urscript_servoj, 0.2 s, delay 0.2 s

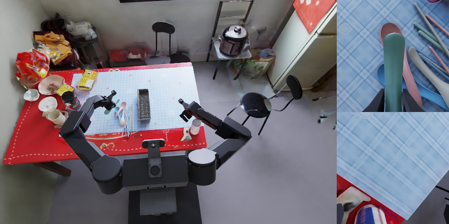R joints -48 48 60 -106 -50 -9 81, 446 -233 138, 33 1 -95, 62 -75 21, 99. L joints 69 -43 -84 51 70 -36 -43, 587 312 95, 31 -32 -89, -73 -68 -1, 18. Camera -181 -47 1259, 50 -3 -87, -8 -100 -1
servoj([-0.8382, 0.8295, 1.0510, -1.8498, -0.8793, -0.1628, 1.4185]) # right
rq_move(3) # right
servoj([1.1962, -0.7467, -1.4615, 0.8947, 1.2203, -0.6251, -0.7463]) # left
rq_move(210) # left

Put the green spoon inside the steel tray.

servoj([-0.8344, 0.8355, 1.0503, -1.8512, -0.8801, -0.1605, 1.4135]) # right
servoj([1.1528, -0.7139, -1.4282, 1.1407, 1.2958, -0.1921, -0.8679]) # left
rq_move(222) # left
